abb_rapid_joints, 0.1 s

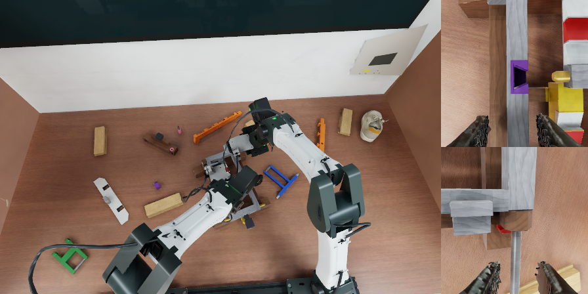R joints 17 124 102 -48 -14 -92, 471 -71 108, 26 31 -91, 89 29 35, 26. L joints -46 104 69 -41 -24 -61, 309 32 94, 44 12 -89, 30 -95 2, 36. Camera 57 43 865, 48 -3 -88, -7 -100 -1
T_ROB_R: MoveAbsJ [16.6,124.0,102.3,-47.9,-13.5,-91.5], vmax, fine, tool0;
T_ROB_R: g_MoveTo 25.7;
T_ROB_L: MoveAbsJ [-45.8,104.3,68.8,-41.3,-23.7,-60.9], vmax, fine, tool0;
T_ROB_L: g_MoveTo 35.8;

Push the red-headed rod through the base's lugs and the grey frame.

T_ROB_R: MoveAbsJ [15.0,129.0,107.3,-51.7,-11.4,-93.0], vmax, fine, tool0;
T_ROB_R: g_MoveTo 26.0;
T_ROB_L: MoveAbsJ [-46.2,101.4,69.1,-42.3,-23.6,-60.8], vmax, fine, tool0;
T_ROB_L: g_MoveTo 36.4;
